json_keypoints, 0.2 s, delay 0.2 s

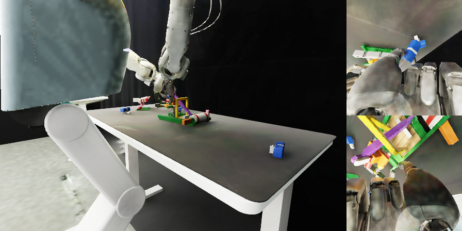R 400 2 92, 49 10 -87, 12 -99 -5, 22, tips -36 -80 201, -31 -106 199, -18 -75 101, 2 -78 93, 20 -85 82. L 558 184 102, 21 -14 -97, 90 -36 24, 26, tips -46 83 195, -45 118 196, -21 77 100, 0 79 94, 18 86 83. Camera -139 -683 200, 63 75 -19, 77 -64 0
{"right": {"points": [341.1, -10.6, 196.0, 397.1, 22.9, 93.1, 402.2, -18.9, 90.9], "thumb": [-35.7, -80.2, 200.5], "index": [-31.5, -106.1, 199.2], "middle": [-17.5, -75.4, 101.5], "ring": [2.2, -77.7, 93.4], "little": [20.0, -84.8, 81.7]}, "left": {"points": [533.3, 200.1, 218.6, 578.5, 175.7, 107.8, 537.4, 191.9, 96.8], "thumb": [-45.7, 82.8, 194.9], "index": [-45.2, 117.7, 196.1], "middle": [-20.6, 77.5, 100.0], "ring": [-0.4, 79.2, 93.9], "little": [17.9, 86.0, 82.7]}}

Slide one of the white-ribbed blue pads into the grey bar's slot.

{"right": {"points": [341.0, -10.5, 196.0, 396.9, 24.1, 93.2, 402.3, -19.9, 90.9], "thumb": [-35.5, -80.9, 200.2], "index": [-31.2, -105.3, 198.8], "ring": [2.3, -77.5, 93.5]}, "left": {"points": [518.4, 214.7, 221.7, 548.6, 184.4, 109.1, 529.8, 189.5, 104.5], "index": [-45.2, 117.5, 196.1]}}
